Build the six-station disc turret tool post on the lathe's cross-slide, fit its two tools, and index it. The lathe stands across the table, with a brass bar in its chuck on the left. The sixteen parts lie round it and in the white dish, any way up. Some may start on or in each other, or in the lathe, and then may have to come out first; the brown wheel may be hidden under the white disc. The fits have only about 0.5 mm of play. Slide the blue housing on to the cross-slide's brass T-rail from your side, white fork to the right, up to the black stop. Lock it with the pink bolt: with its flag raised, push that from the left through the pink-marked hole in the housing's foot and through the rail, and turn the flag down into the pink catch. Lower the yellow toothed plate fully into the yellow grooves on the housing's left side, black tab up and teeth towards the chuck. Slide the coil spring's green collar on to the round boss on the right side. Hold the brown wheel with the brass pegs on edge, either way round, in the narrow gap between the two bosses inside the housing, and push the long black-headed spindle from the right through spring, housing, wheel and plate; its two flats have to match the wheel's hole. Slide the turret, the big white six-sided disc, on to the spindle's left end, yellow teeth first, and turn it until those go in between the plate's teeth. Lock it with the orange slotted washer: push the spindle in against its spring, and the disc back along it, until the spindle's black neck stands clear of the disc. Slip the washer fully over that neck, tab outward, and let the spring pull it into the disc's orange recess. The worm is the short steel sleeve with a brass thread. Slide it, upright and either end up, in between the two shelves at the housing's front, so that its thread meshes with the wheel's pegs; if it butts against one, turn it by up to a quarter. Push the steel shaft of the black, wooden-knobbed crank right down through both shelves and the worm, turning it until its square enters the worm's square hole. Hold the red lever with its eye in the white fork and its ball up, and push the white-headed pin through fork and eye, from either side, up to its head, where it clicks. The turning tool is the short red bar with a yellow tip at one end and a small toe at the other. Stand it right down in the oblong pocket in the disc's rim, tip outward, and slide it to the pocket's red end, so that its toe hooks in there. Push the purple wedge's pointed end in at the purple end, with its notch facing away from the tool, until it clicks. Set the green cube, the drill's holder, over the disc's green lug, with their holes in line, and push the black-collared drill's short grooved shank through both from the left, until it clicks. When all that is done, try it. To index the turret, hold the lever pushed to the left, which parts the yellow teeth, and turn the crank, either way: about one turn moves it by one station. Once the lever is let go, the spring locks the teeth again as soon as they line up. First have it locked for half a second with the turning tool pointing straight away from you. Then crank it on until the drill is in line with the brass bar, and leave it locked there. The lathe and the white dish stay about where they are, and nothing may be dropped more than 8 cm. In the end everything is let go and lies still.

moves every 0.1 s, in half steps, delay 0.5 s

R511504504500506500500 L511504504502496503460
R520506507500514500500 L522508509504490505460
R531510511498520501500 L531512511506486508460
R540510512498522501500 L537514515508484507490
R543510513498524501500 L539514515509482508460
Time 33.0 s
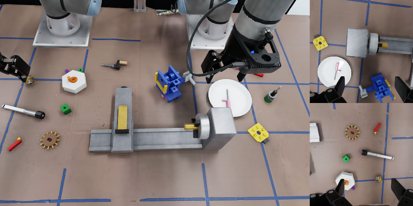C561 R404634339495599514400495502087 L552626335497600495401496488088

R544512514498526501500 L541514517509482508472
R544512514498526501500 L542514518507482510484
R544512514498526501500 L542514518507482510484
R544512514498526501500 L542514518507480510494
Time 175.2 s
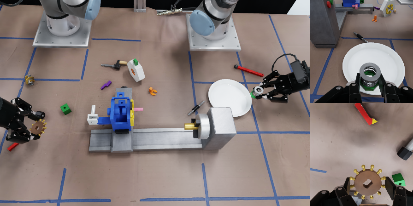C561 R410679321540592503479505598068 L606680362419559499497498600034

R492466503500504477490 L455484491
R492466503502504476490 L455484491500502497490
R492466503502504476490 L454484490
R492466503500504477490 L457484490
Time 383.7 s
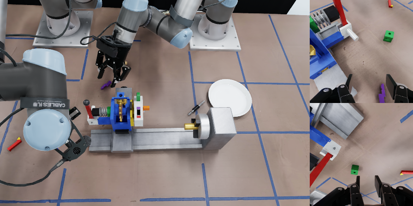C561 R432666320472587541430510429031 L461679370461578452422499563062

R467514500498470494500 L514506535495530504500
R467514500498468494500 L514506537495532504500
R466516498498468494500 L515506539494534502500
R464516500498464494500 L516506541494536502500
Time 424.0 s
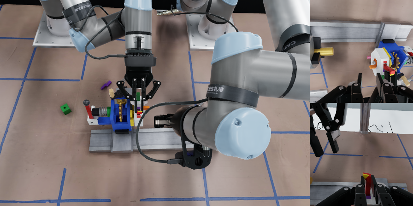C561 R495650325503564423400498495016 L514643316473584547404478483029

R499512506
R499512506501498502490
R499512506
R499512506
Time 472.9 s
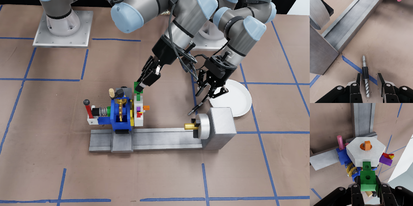C561 R493648345444571457503451413028 L553686358460584463441507580032

L507504500507492500500
L507504500506492501500
L507504500506492501500
L507506500506492501500
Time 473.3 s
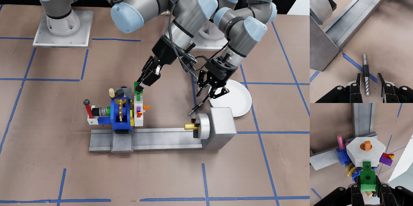C561 R493648345444571458503451413028 L554687358461585465438504579032

L509506498507492500500
L507504500504494499500
L506502498
hold
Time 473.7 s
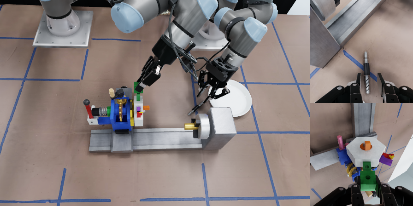C561 R493648345444571458503451413028 L555687358462586466436502577032

hold
hold
hold
hold
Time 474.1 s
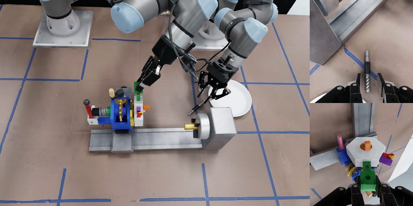C561 R493648345444571457503451413028 L556688358463586466433500575032

hold
R500502500 L496508498
R500504497 L492516496
R500504497 L490522493
R500506497499500498490 L488526491
R500506497 L488526491
R499506498 L492520493
R499508498 L492518493
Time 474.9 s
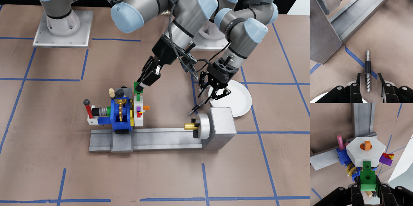C561 R493648345444571457503451413028 L556688358463587467433500574032

R499508498 L492516493
R499506498 L492516493
R499506498 L492516493
R499506498 L492516493
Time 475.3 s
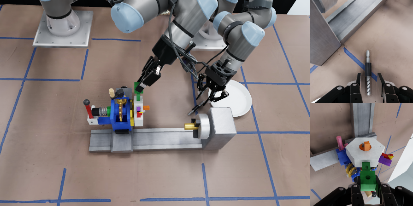C561 R493648344445571457503450413028 L555692357463587467433500574032

R499506498 L494514495
R499506498 L494514495
R499504498 L496512495
L496510495
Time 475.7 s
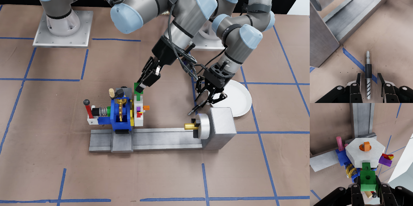C561 R493649344445571457503450414028 L554694356463587467433500574032

R502502499 L496510495
L496508495
L498506497
R502500499 L496506498
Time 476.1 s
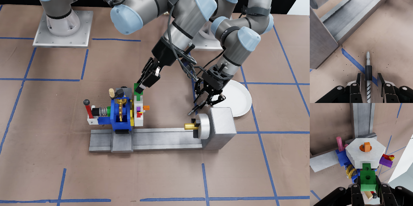C561 R493650344445571457503450413028 L553695355463587467433500574032

R502500499 L496506498
R500502497 L496506498
L498506497
R500504497 L498506497
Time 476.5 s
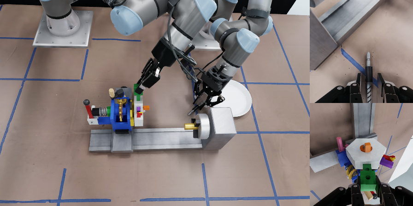C561 R492650344445571457503450413028 L553696355463587467433500574032

L498506497
R500504497 L499504498500500500469
R500506497 L499502498500500500469
R499506496 L500500500500500500469
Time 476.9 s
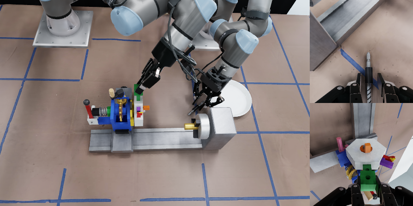C561 R493650344445571457503450413028 L552697355463587467433500574032

R499506496
R499504498 L500500500500500500482
L500500500500500500486
L500500500500500500486
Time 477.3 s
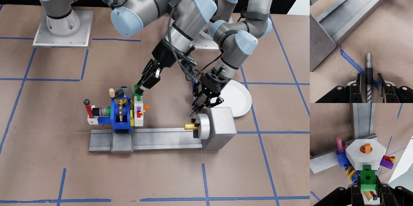C561 R493651343445571457503450413028 L552698354463587467433500574032

L500500500500500500486
hold
hold
hold
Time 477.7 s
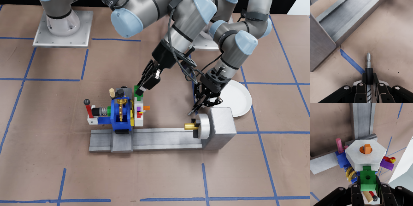C561 R493651343445571457503450413028 L552698354463587467433500574015

hold
R500504497
R500506497
R501508494500500497490
R501510494
R501510494
R501510494
R501508494
R501508494
R502508496
R502508496
R502508496
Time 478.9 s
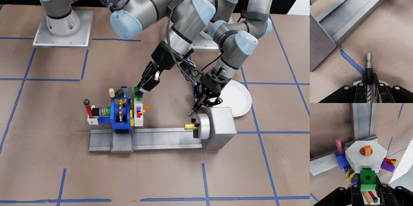C561 R493653342445572457502450413028 L552698354463587467433500574015

R502508496
R502506496
R500506497
R499506496
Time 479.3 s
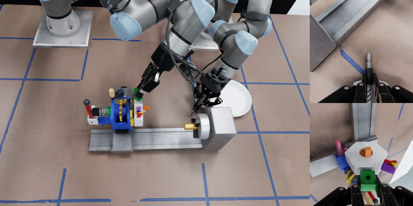C561 R493653342445572457502450413028 L552698354463587467433500574015

R499508496
R500506497
R500506497
R502504499
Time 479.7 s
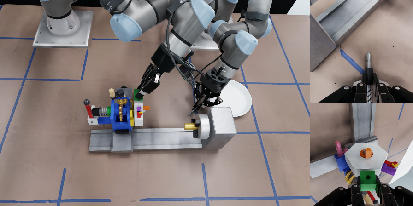C561 R493654341445572457502450413028 L552698354463587467433500574015

hold
hold
R502502499499500498514
R502502499499500498512
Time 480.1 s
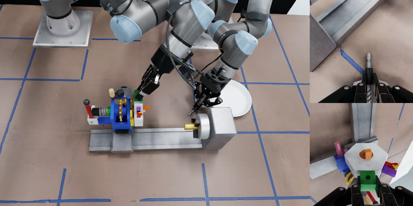C561 R493655341446572457502450413028 L552698354463587467433500574015

R502502499499500498512
R500502500500500500512
R500502500500500500512
hold
hold
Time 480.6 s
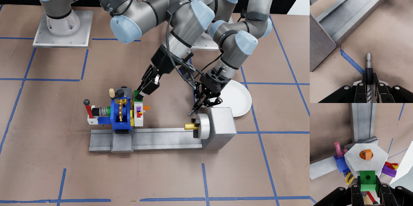C561 R493655341446572457502450414028 L552698354463587467433500574015

hold
hold
hold
hold
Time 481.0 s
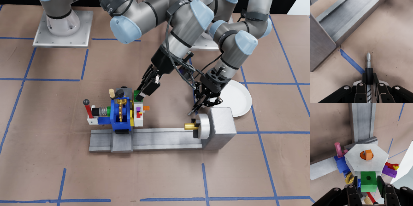C561 R493655341446572457502450414040 L552698354463587467433500574015

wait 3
R506490505
R513482510
R518474517
R523468520
R521462521502502496500
R519458521502504493500
R517456522504506489500
R512462519504506489500
R501470512506510485500 L500488500
R489476506508514481500 L498476501
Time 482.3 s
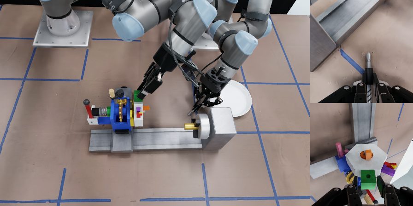C561 R495653342446572457502450414040 L552698354463587467433500574015

R480480500509518478500 L498464501
R476484498510520477500 L499458498
R473486498510520477500 L494456502500504500490
R472486496510522474500 L491456505
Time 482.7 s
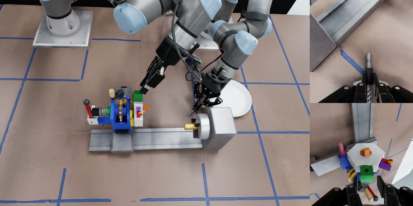C561 R497648345448575459498451413040 L552698354463587467433500574015

R471486495510522474500 L488454507500508500490
R471486495510520474500 L486458508500508500490
R471486495510520474500 L481460512500510500490
R471486495510520474500 L475462514500512500490
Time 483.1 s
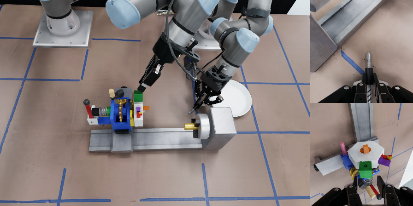C561 R494646344452581466487455411040 L552694354463587467433500574015

R469488496510522474500 L472464516500514500490
R472488496512520476500 L472466516500516500490
R470490498512520476500 L471468518500516500490
R469490496512520476500 L471468518498516501490
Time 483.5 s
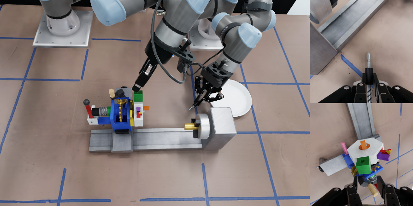C561 R491645344458587474475461411040 L550689355462587468435500576015

R469488496510522474500 L469468519498518501490
R472490496510520474500 L471468518498516501490
R470490498510522474500 L469468516500516500490
R469490496510522474500 L468468514500518500490
